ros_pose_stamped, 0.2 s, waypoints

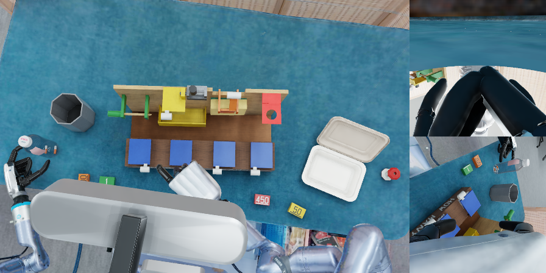R 271 52 259, 9 70 -71, 36 64 68, 61, tips -20 84 129, -34 130 146, -35 76 91, -47 74 74, -60 69 60. L 275 479 65, 88 -47 1, 47 88 0, 74, tips 13 81 135, 30 139 150, 31 83 91, 43 85 73, 56 79 58. Camera 228 -37 1107, 17 3 -98, 16 -99 0
right_pose: {position: {x: 0.2705, y: 0.0519, z: 0.2595}, orientation: {x: -0.185, y: -0.905, z: -0.382, w: 0.027}}
right_gripper: {position: 0.0609}
right_thumb: {thumb_x: -0.0203, thumb_y: 0.0842, thumb_z: 0.1287}
right_index: {index_x: -0.0342, index_y: 0.1304, index_z: 0.1458}
right_middle: {middle_x: -0.0347, middle_y: 0.0763, middle_z: 0.0908}
right_ring: {ring_x: -0.0471, ring_y: 0.0742, ring_z: 0.0744}
right_little: {little_x: -0.0604, little_y: 0.0694, little_z: 0.0599}
left_pose: {position: {x: 0.2750, y: 0.4787, z: 0.0647}, orientation: {x: 0.169, y: 0.684, z: -0.172, w: 0.688}}
left_gripper: {position: 0.0736}
left_thumb: {thumb_x: 0.0135, thumb_y: 0.0812, thumb_z: 0.1354}
left_index: {index_x: 0.0298, index_y: 0.1388, index_z: 0.1501}
left_middle: {middle_x: 0.0306, middle_y: 0.0833, middle_z: 0.0908}
left_ring: {ring_x: 0.0430, ring_y: 0.0846, ring_z: 0.0728}
left_little: {little_x: 0.0564, little_y: 0.0787, little_z: 0.0582}

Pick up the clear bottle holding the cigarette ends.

right_gripper: {position: 0.0583}
left_pose: {position: {x: 0.2832, y: 0.4750, z: 0.0648}, orientation: {x: 0.168, y: 0.684, z: -0.172, w: 0.689}}
left_gripper: {position: 0.0791}
left_thumb: {thumb_x: 0.0133, thumb_y: 0.0821, thumb_z: 0.1346}
left_index: {index_x: 0.0298, index_y: 0.1385, index_z: 0.1501}
